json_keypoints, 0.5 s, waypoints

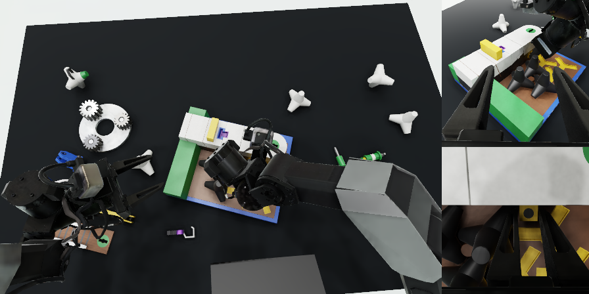R 383 -44 40, 50 -14 -86, -30 -95 -2, 17. L 349 165 173, 38 -92 -12, -92 -39 2, 53. Camera 230 41 677, 30 -2 -95, -7 -100 0
{"right": {"points": [323.6, -27.3, 142.9, 388.8, -26.2, 40.4, 377.4, -61.9, 39.6]}, "left": {"points": [303.0, 275.1, 187.0, 315.6, 151.1, 173.6, 382.7, 179.5, 172.0]}}

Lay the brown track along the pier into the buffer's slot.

{"right": {"points": [309.9, -26.2, 169.8, 375.9, -22.3, 67.3, 362.8, -63.6, 66.5]}, "left": {"points": [331.0, 328.4, 176.4, 378.0, 218.1, 139.4, 415.7, 270.4, 104.4]}}
